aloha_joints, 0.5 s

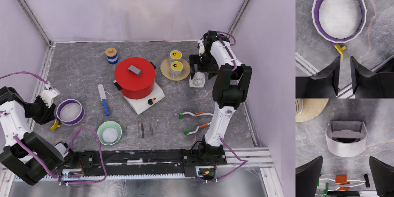R joints -5 120 101 -62 0 -2, 408 -338 96, 16 1 -99, -4 -100 -2, 87. L joints 42 65 51 -69 30 81, 178 388 130, 41 -32 -85, -67 -74 -4, 21. Camera -150 -31 903, 47 -2 -88, -2 -100 1
[0.727, 1.137, 0.893, -1.205, 0.530, 1.421, 0.24, -0.089, 2.089, 1.756, -1.090, -0.008, -0.028, 1.00]

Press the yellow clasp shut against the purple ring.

[0.968, 1.305, 0.857, -1.206, 0.478, 1.766, 0.25, -0.089, 2.089, 1.756, -1.090, -0.008, -0.028, 1.00]
